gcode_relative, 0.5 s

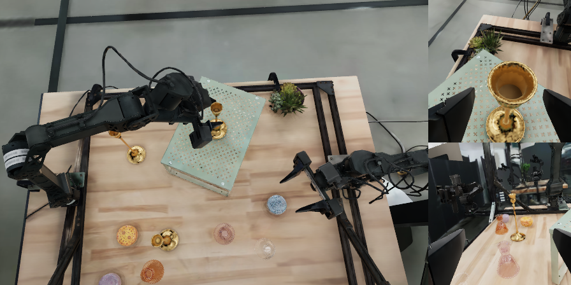R -66 -224 219, -34 94 4, 93 34 -16, 81. L 158 -33 281, 19 -79 -59, -97 -23 -1, 63. Camera -161 -13 995, 31 -2 -95, -6 -100 0

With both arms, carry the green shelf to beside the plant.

T2 G91 G1 X-9.9 Y38.4 Z23.6 A0.1 B0.1 C-0.1 S80.6
